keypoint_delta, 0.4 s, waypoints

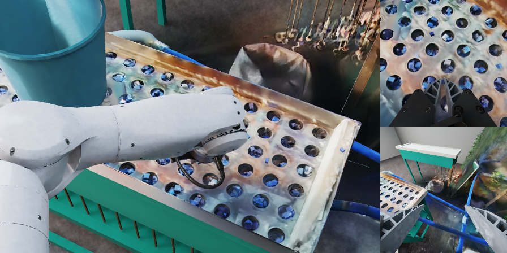R 471 626 411, 7 59 81, 100 -2 -7, 82. L 4 847 566, -15 93 33, 95 4 32, 5. Camera 865, -1 79 61, 100 2 0

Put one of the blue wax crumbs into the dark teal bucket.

L502470498498498501508499505
